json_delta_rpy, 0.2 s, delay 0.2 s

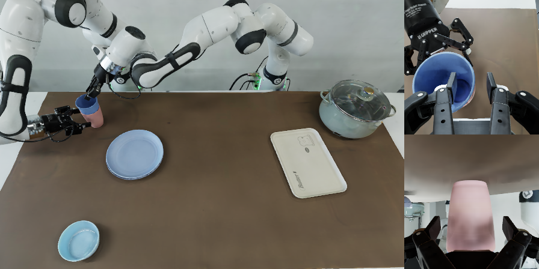R 356 -484 60, -54 77 -34, -82 -57 2, 88. L 306 -462 144, 14 -68 -72, -99 -11 -9, 42. Camera 1048 -40 878, -59 4 -81, 3 100 3

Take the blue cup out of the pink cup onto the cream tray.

{"right": {"position": {"x": -2.9, "y": 4.7, "z": -2.1}, "rotation": {"roll": -0.1, "pitch": -0.3, "yaw": 0.0}}, "left": {"position": {"x": 1.0, "y": -1.6, "z": -4.5}}}
